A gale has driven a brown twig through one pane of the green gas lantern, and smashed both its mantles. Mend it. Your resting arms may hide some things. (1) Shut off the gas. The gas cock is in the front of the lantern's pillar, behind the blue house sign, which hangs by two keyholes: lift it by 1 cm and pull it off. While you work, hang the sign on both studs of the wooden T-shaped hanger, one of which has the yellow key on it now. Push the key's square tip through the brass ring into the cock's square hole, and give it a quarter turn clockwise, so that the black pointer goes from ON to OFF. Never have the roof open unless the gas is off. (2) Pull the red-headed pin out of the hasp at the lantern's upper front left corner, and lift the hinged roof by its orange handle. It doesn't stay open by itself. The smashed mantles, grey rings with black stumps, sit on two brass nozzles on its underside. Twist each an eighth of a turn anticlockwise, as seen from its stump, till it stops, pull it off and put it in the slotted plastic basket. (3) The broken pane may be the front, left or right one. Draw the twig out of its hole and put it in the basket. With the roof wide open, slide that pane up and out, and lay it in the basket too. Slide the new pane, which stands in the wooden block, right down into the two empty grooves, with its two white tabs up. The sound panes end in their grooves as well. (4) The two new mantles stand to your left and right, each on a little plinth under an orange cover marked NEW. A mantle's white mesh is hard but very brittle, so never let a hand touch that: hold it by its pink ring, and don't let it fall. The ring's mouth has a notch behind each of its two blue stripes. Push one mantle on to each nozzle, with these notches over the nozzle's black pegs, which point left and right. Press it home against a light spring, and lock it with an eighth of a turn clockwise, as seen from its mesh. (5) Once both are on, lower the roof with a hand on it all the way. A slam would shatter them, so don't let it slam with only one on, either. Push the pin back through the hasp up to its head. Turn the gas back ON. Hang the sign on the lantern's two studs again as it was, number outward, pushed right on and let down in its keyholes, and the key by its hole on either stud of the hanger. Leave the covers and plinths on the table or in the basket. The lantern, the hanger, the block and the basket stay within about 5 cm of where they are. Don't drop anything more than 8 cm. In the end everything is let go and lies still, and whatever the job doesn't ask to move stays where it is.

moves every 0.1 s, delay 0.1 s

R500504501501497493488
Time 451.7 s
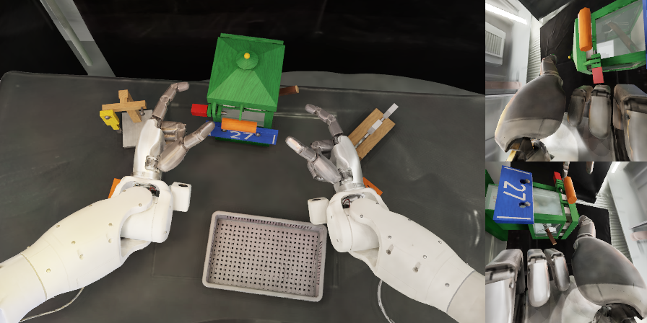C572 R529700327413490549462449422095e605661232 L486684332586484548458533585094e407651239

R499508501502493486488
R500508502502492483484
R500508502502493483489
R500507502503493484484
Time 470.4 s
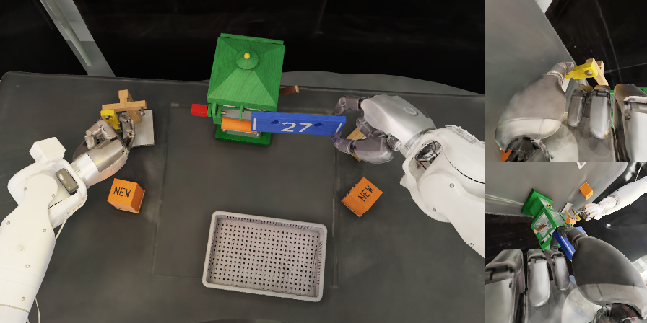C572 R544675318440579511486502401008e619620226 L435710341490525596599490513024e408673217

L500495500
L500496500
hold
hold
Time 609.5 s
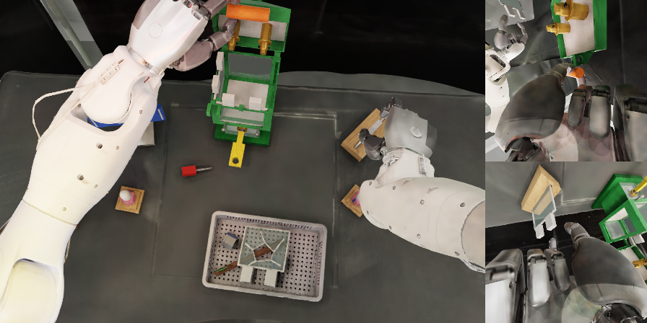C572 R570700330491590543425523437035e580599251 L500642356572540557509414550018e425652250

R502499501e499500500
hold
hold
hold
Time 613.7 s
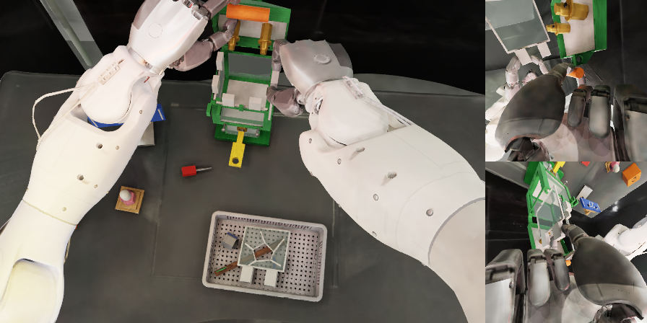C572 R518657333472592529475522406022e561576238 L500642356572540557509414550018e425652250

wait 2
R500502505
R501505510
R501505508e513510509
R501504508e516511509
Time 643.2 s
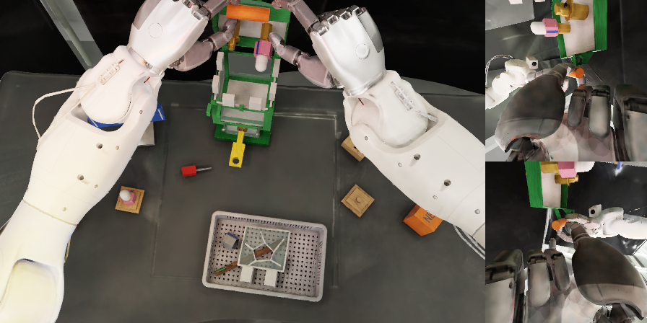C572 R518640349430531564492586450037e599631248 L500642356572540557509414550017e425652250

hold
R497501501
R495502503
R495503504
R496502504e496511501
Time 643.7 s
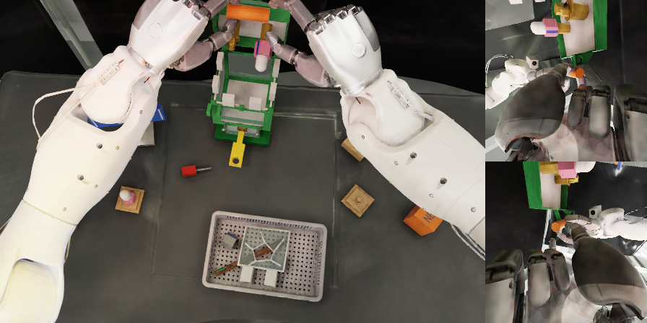C572 R517641350430531564492586449037e597631249 L500642356572540557509414550017e425652250

R496501503e497513501
R497503503
R497502502
R497501502
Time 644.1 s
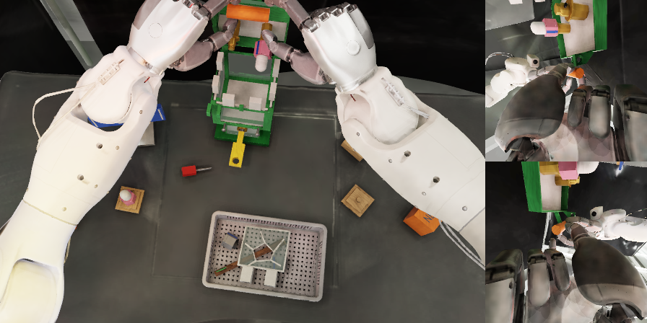C572 R516641351430531564492586450037e596635250 L500642356572540557509414550017e425652250

R497501502
R497501502e497511500
R498501502e498512499
R499503502
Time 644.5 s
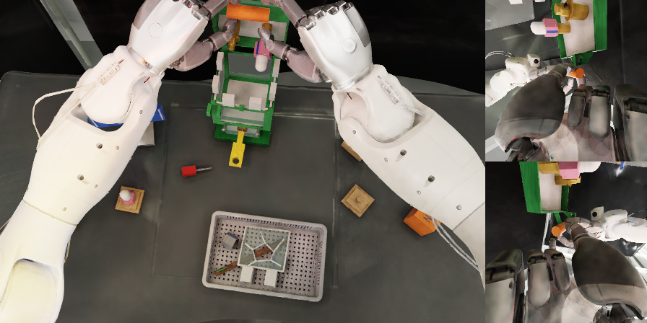C572 R515642352430531564492586450037e595637250 L500642356572540557509414550017e425652250

R498501502
R497501502
R497501502
R497501502
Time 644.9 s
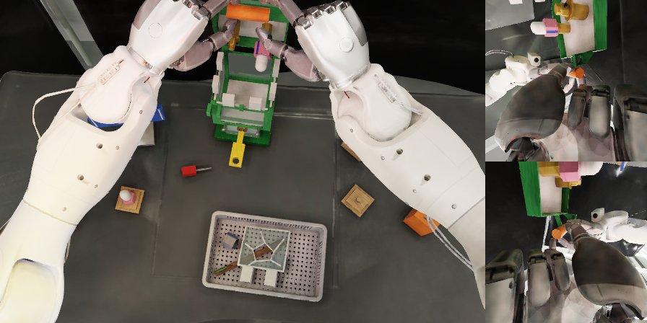C572 R514643353430531564492586450037e593638250 L500642356572540557509414550017e425652250

R497501502e497509500
R497501502e497511500
R499502501
R499500500500499500462
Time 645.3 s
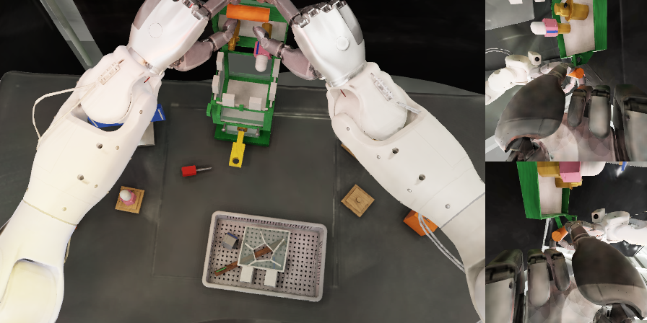C572 R513643354430531564492586450037e592641251 L500642356572540557509414550017e425652250

R500500500500499500462
R500501500500500500484
R500501500500500500484
R500500500500500500484
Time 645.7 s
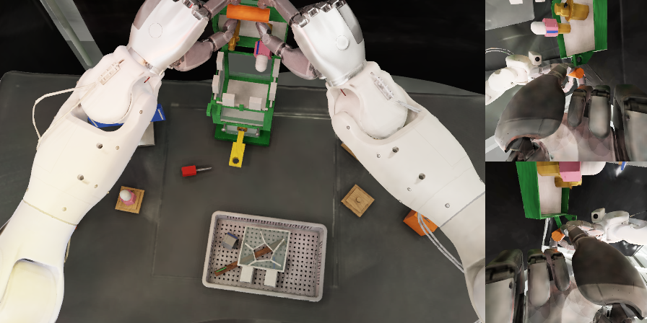C572 R513643354429531563492586450019e592641251 L500642356572540557509414550017e425652250

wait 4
L500500500500500500523
L500500500500500500523
L499500500500500500518
L499497500
L499498500
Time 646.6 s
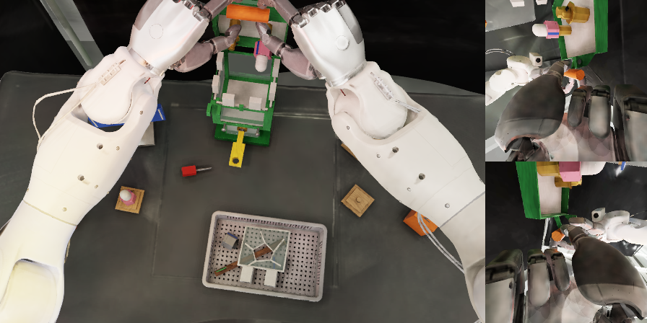C572 R512643354429531563492586450019e592641251 L500643356571541557509414550035e425652250

L500498500
L500497501
L497496498500500500505
L494494495500500500505
L492495496
L493496496
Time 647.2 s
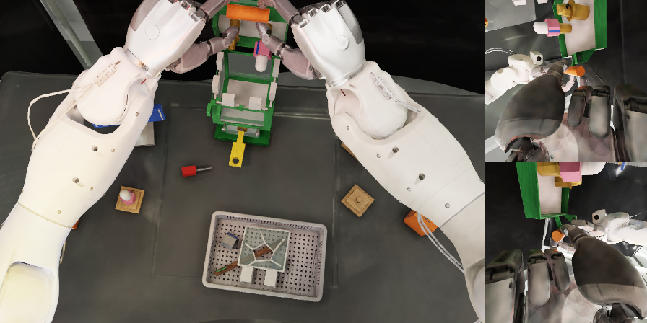C572 R512643354429531563492586450019e592641251 L499642355571541557510414550038e423652249

L494496496
L495496497
L496497498
L495493497500500499505
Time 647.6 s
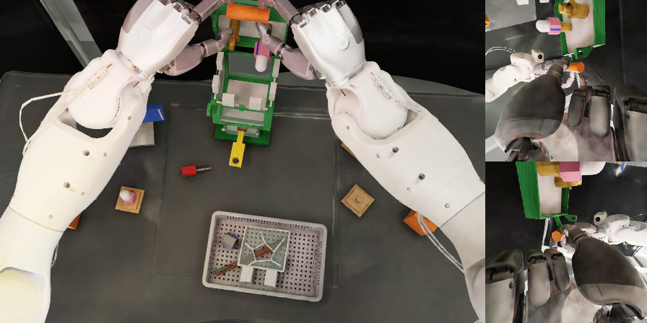C572 R512643354429531563492586450019e592641251 L497641353571541557510414550039e420652248

L494489496500500499505
L493487496
L494489497
L496493499
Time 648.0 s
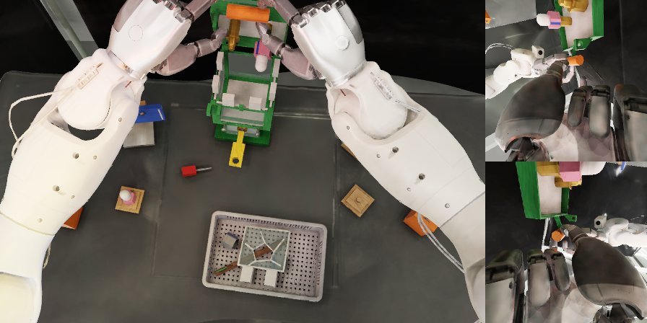C572 R512643354429531563492586450019e592641251 L495637352572541557509414550042e418651247

L499497500
hold
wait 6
L491513496497499503500e492503494
L470544484490499509500e476508479
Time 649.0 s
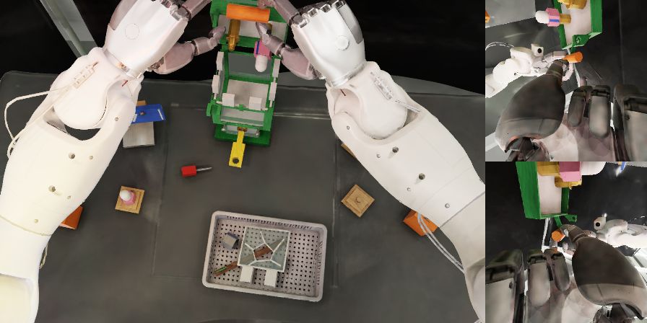C572 R512643354429531563492586450019e592641251 L494637351571541556510414551042e415651245

L448577468482500515500e460511461
L439589454478501519500e454507451
L445578449479501519500e460499453
L464550461486501513500e474496468
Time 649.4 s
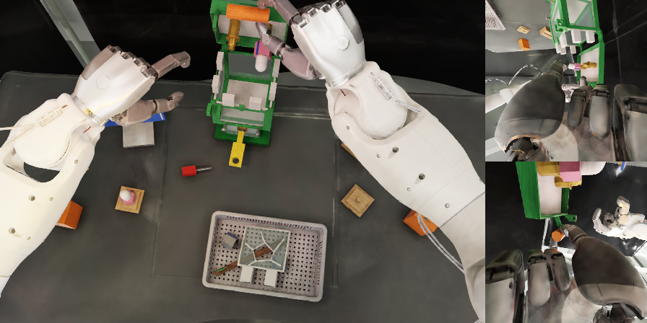C572 R512643354429531563492586450019e592641251 L474666335560569541527434570042e402654231

L485520483494501505500e490497487
L497504497
hold
hold
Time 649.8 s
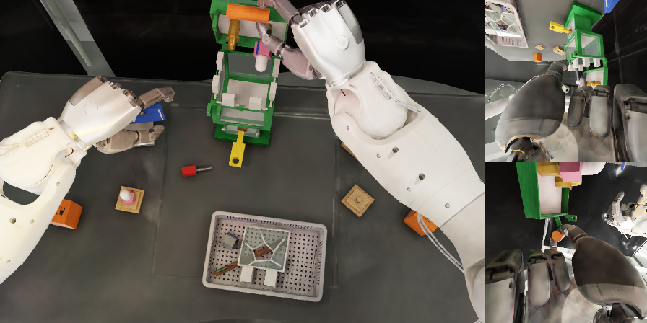C572 R512643354429531563492586450019e592641251 L468675328554576534532443576042e396653224

hold
L485529489494499507500e494498491
L449586460481499521500e482493474
L418620430471499530500e475486462
L446571453482499518500e484489476
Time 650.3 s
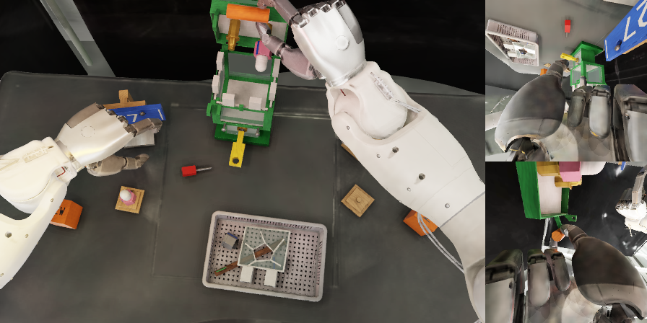C572 R512643354429531563492586450019e592641251 L454699317538591519541466585042e393652218

L466538468489499511500e491492486
L482520481494500506500e495495493
L493508493497500502500
hold
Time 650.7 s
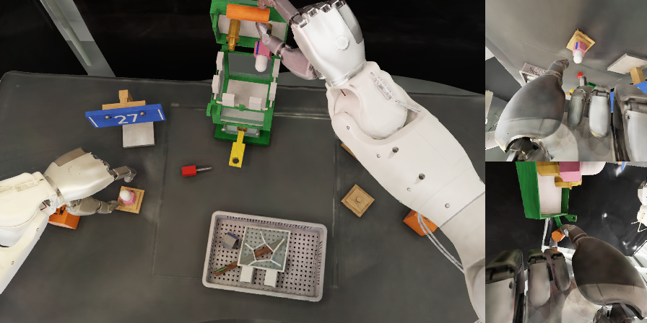C572 R512643354429531563492586450019e592641251 L440715304523597504544486589042e389648212

hold
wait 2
L500506499500505500500
L500511500500509500500
L500512501501510500500
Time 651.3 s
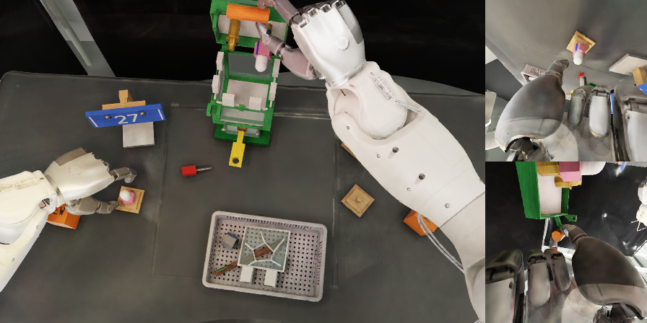C572 R512643354429531563492586450019e592641251 L440717304523597502548486587042e389649213

L500512501501510500500
L501513500500506501500
L501514500e502496508
L500514500e501495508
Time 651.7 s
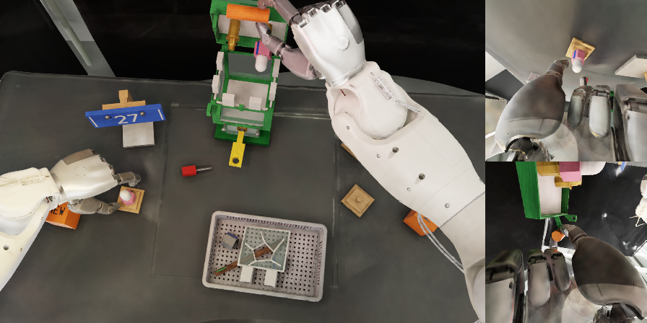C572 R512643354429531563492586450019e592641251 L440722304523597500557486581042e392652216

L499506502
L501507501
L500510501
L500512500
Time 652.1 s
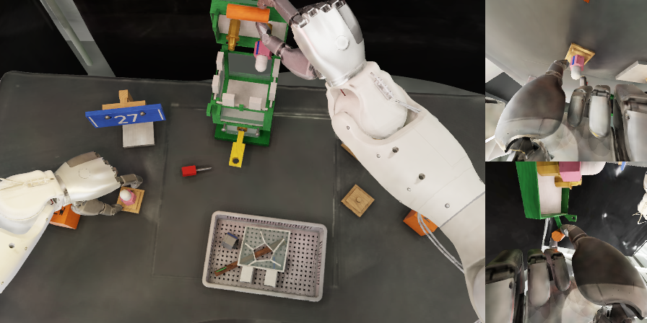C572 R512643354429531563492586450019e592641251 L440726304523597500557486581042e392651218

L500510500e501496506
L500509500e501494506
L499506502
L500505500
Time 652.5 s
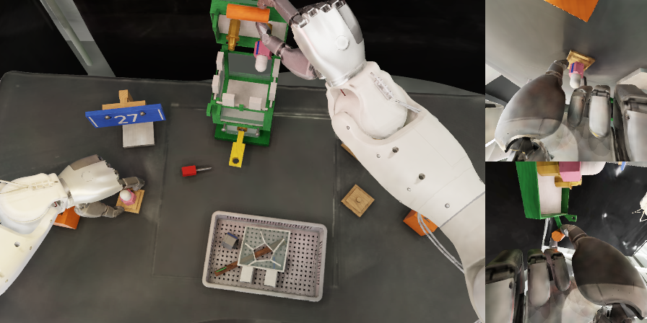C572 R512643354429531563492586450019e592641251 L440731304523597500557486581042e393651220

L500502500501500500467
L500500500501500500467
L500500500500500500487
L499500500500500500487
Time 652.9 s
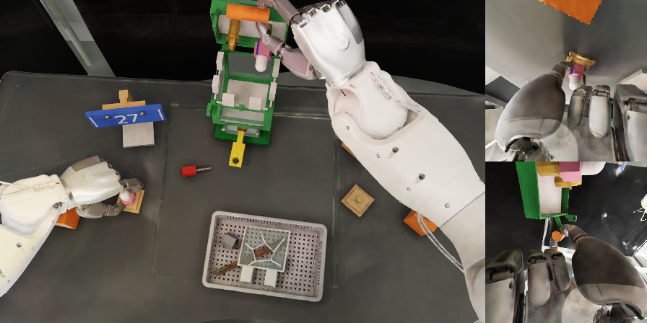C572 R512643354429531563492586450019e592641251 L440731304523597501557486581026e393651220

L500500500500500500487
L500494500
L500488500
L499489501
L499489501e496488501
L499487501e495486501
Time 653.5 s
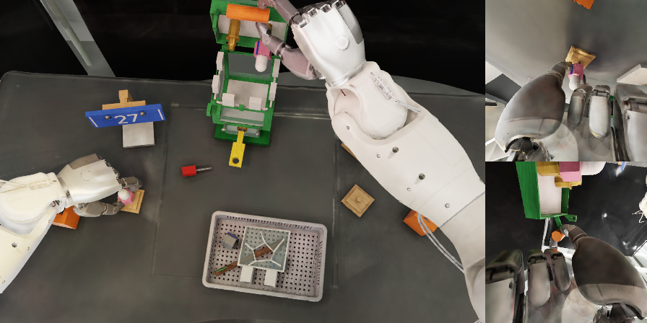C572 R512643354429531563492586450019e592641251 L441728304523597500557486581026e392650220

L498487502
L499494500
hold
hold
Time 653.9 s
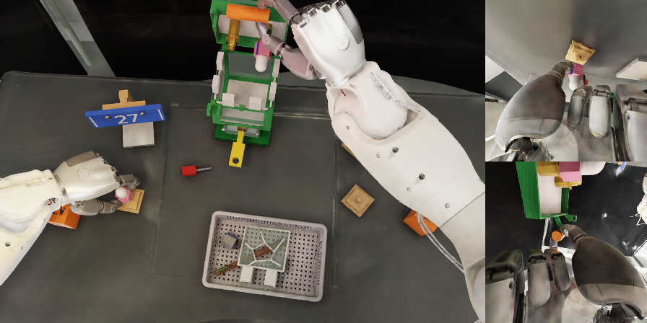C572 R512643354429531563492586450019e592641251 L440724304523597501557486581026e391646220

hold
L501499501500499499490e500500500
L506495504501498497490e500500501
L513490507502497494490e501500502
L519484510502496491490e501499503
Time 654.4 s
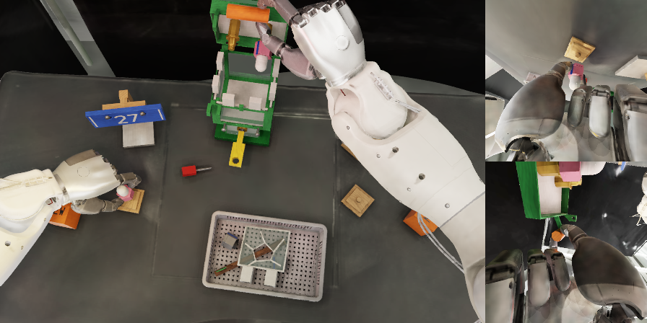C572 R512643354429531563492586450019e592641251 L442722305526596502555483582026e391646220

L523479513502494488490e502499504
L526473515502493486490e502499504
L529469516502491484490e502498504
L530466518501490482490e502498505
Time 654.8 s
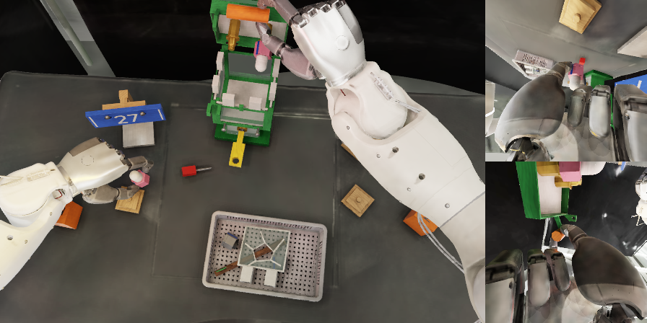C572 R512643354429531563492586450019e592641251 L451714310541591507545474585026e392646221

L529463518500489481490e503498506
L528461519498488480490e502497506
L525461519497487479490e503497507
L523461518495486479490e503497507
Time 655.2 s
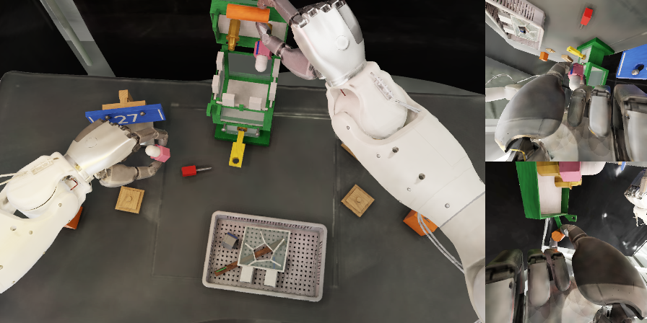C572 R512643354429531563492586450019e592641251 L465697319566573517516464592026e393644224

L520463516493486479490e503496507
L517467515491487479490e503496507
L515471514489487479490e503496507
L513475513487487480490e503496507
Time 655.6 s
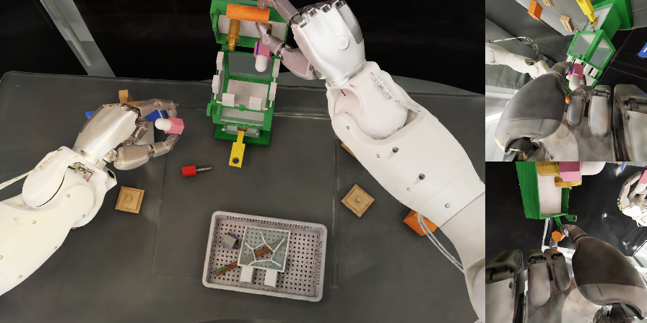C572 R512643354429531563492586450019e592641251 L472683325580555524490473596026e393643226

L511480510486487481490e503496506
L510485507484488483490e503496506
L510490505483490484490e503495506
L510494503483491485490e503495506
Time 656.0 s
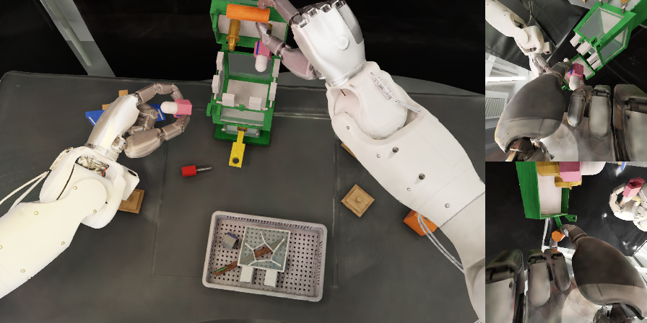C572 R512643354429531563492586450019e592641251 L478675329589534531465505594026e395641229

L510498500483491487490e503496506
L510500498483492489490e502496505
L509502496484494490490e502496504
L508503495486496492490e502497504
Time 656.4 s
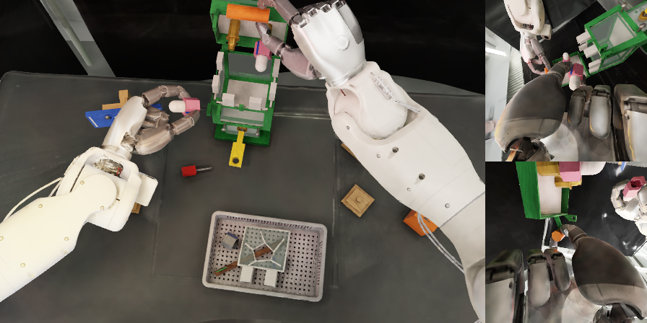C572 R512643354429531563492586450019e592641251 L482674329590526535458535583026e396639232

L507504495488496494490e502497503
L507503495490497495490e502498503
L505502496493498496490e501498502
L503501498496499498490e501499501
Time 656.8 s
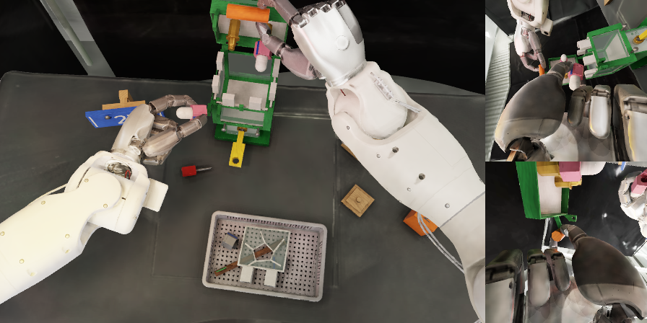C572 R512643354429531563492586450019e592641251 L485675326591523535458553574026e396638233

Le500500501
hold
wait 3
Le500501500
L501499501499499497490e501502501
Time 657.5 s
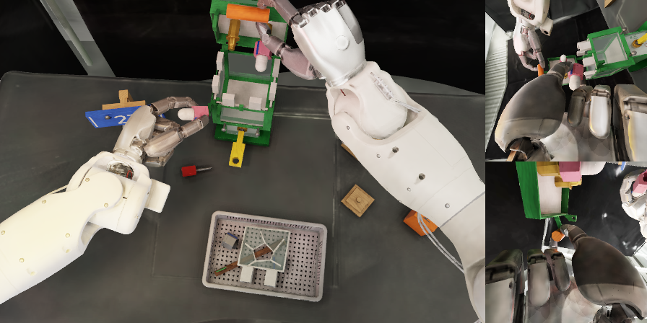C572 R512643354429531563492586450019e592641251 L486675326591523535458555572026e397638233

L503497503498498495490e502503502
L505495505496497493490e503504503
L506494506495496490490e504506503
L507493506494496488490e505507503
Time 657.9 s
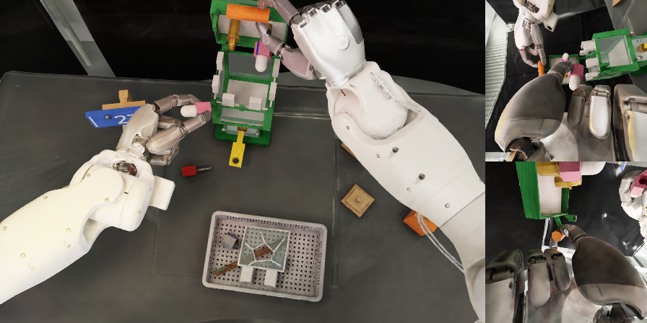C572 R512643354429531563492586450019e592641251 L487674327591516537461562568026e398640234

L507493507492495486490e506508504
L508492509491494484490e507509504
L508492509490494483490e508510505
L508492509488494481490e509512504
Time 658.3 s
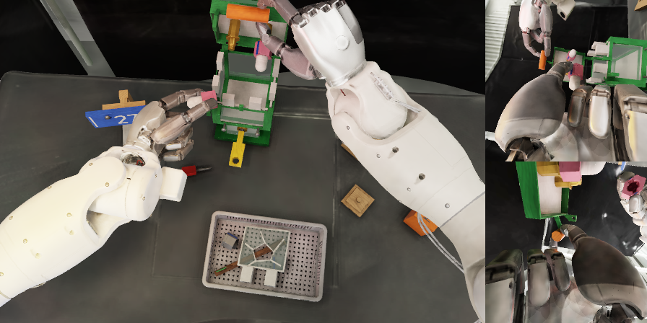C572 R512643354429531563492586450019e592641251 L491670331590501543472577557026e400643236

L507492510487493479490e510513504
L507493510486492479490e510513504
L507494510485492478490e511514504
L506495510484493477490e512515503
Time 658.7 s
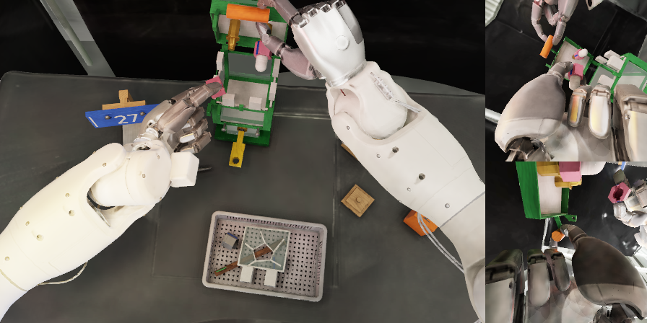C572 R512643354429531563492586450019e592641251 L494666335582483555494592538026e404648237

L505497510483493476490e512516502
L504499509482493475490e512516501
L504501508480493475490e513516501
L504502507480493475490e513516500
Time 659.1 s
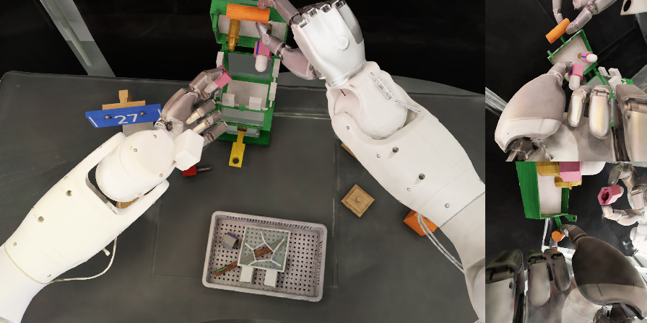C572 R512643354429531563492586450019e592641251 L496664339567471569527595513026e409655238

L504503505480494475490e513516499
L503505504480495475490e513516498
L503505504480495475490e513516497
L503506503480496476490e513516497
